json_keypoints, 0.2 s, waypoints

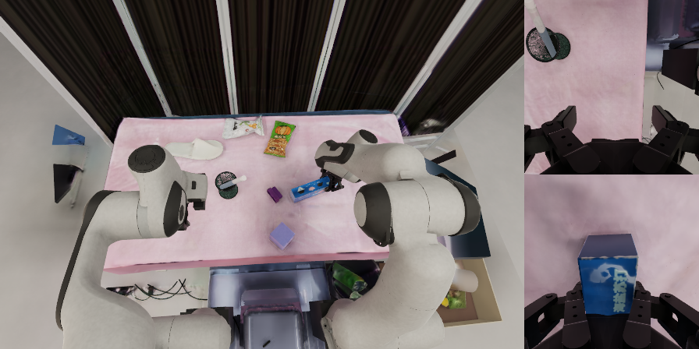R 521 -257 29, -8 25 -96, -95 -30 0, 42. L 336 252 321, 3 2 -100, -100 2 -3, 85. Camera 60 45 1087, 44 -3 -90, -6 -100 0
{"right": {"points": [530.5, -287.1, 144.8, 550.0, -247.7, 28.9, 491.2, -266.1, 29.2]}, "left": {"points": [332.1, 249.8, 440.4, 283.7, 252.9, 318.7, 388.6, 251.0, 322.3]}}

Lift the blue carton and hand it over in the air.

{"right": {"points": [531.2, -287.3, 153.8, 531.8, -253.8, 38.0, 510.9, -260.3, 38.1]}}
